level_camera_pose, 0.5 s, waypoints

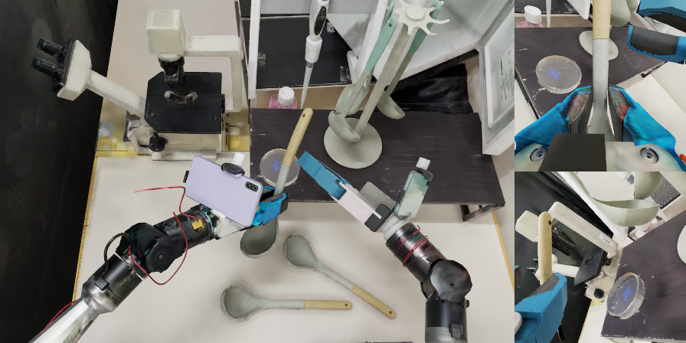R 126 707 355, -56 19 81, 60 77 23, 40. L 67 777 315, 68 51 53, 73 -39 -56, 18. Camera 1046, 3 90 43, 100 -3 0
R531677339444519581560577523040 L517694329568551553573461444018

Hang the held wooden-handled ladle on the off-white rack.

R527675346454526585569570517041 L517694328568552552573461444000
